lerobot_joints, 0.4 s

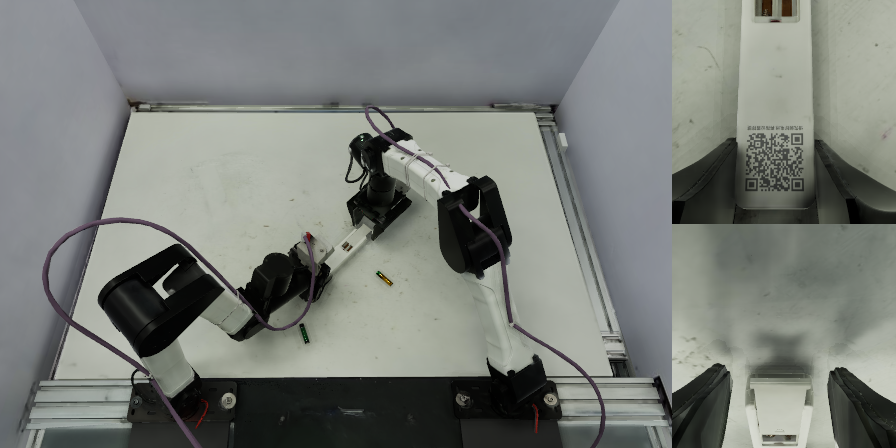R joints 30 137 115 -70 0 73, 376 -57 23, -1 0 -100, -69 -72 1, 46. L joints -45 100 20 55 -1 -1, 269 45 19, 66 -63 -41, -69 -72 -1, 36. Camera -159 13 945, 51 0 -86, -1 -100 -1
{"right_j1.pos": 29.7, "right_j2.pos": 137.4, "right_j3.pos": 115.5, "right_j4.pos": -69.7, "right_j5.pos": -0.1, "right_j6.pos": 73.0, "right_grip.pos": 51, "left_j1.pos": -45.1, "left_j2.pos": 99.6, "left_j3.pos": 19.9, "left_j4.pos": 55.3, "left_j5.pos": -0.8, "left_j6.pos": -0.6, "left_grip.pos": 40}

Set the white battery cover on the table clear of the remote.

{"right_j1.pos": 29.7, "right_j2.pos": 137.4, "right_j3.pos": 115.5, "right_j4.pos": -69.7, "right_j5.pos": 0.0, "right_j6.pos": 73.0, "right_grip.pos": 6, "left_j1.pos": -45.0, "left_j2.pos": 100.0, "left_j3.pos": 19.9, "left_j4.pos": 55.4, "left_j5.pos": 0.6, "left_j6.pos": -0.5, "left_grip.pos": 0}
